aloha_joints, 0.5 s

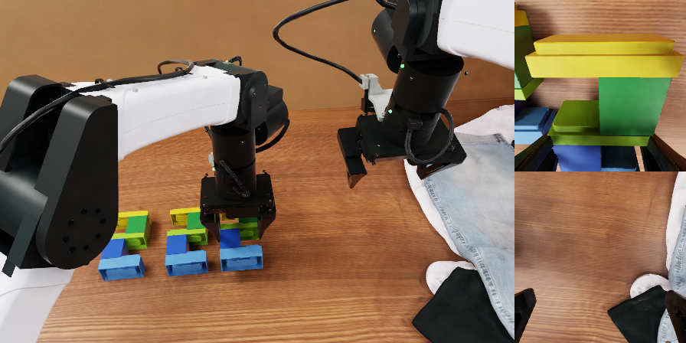R joints 3 96 83 -66 0 0, 344 -227 163, 17 1 -98, 6 -100 0, 93. L joints -36 138 119 -76 2 -37, 355 -18 51, -10 2 -99, 2 -100 -2, 61. Camera -56 -36 543, 75 -3 -66, -6 -100 -3
[-0.628, 2.401, 2.069, -1.332, 0.038, -0.640, 0.65, 0.060, 1.670, 1.441, -1.155, -0.003, -0.001, 0.99]

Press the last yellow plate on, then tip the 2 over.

[-0.631, 2.400, 2.076, -1.327, 0.035, -0.643, 0.53, 0.060, 1.670, 1.441, -1.155, -0.003, -0.001, 1.00]
